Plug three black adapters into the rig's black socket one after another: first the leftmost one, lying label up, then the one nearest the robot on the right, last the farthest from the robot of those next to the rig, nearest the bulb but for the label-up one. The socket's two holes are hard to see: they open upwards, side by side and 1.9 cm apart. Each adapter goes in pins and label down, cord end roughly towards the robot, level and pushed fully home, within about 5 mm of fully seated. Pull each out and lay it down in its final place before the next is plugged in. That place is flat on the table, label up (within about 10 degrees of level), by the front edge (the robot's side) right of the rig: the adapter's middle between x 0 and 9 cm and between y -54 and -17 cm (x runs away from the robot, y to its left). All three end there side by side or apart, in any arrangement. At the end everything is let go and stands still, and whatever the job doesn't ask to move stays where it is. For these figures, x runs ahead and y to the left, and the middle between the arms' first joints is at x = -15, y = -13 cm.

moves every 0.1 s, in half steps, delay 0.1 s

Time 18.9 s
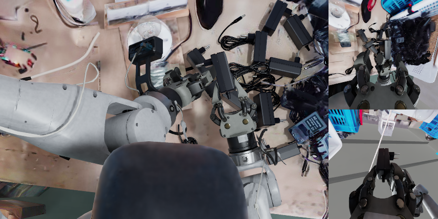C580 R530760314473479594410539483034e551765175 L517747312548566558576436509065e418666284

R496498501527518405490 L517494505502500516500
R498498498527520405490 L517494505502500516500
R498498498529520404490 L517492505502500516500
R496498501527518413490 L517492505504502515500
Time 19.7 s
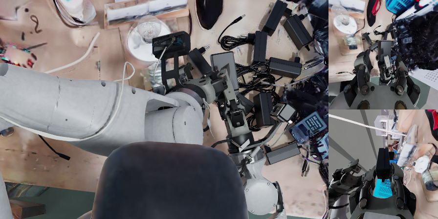C580 R530760314473480594513596524034e560765176 L522746313533574559588454508065e433660283

R498496500519512442490 L511494504502500510500
R498498500508504476490 L507494503
hold
hold
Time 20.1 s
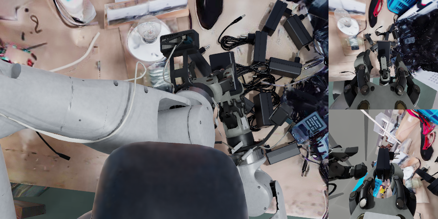C580 R530760314472480594538588530034e561765176 L524746314530575559590458507065e437660283

hold
L509520517
L515538530
L513544530
L510536523
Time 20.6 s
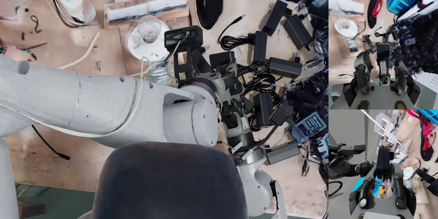C580 R530760314473479594538587530034e561765176 L526751318530575559590458507065e439662284

L507526517
L506522513
L506518513
L504518510
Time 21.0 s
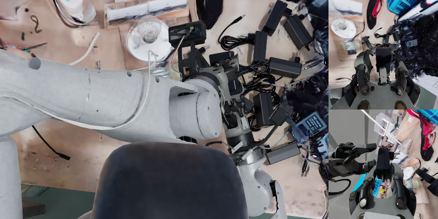C580 R530760314472479594538587530034e561765176 L528755322530575559590458507065e441665286

L504514510
L503514508
L503512508
L503512508
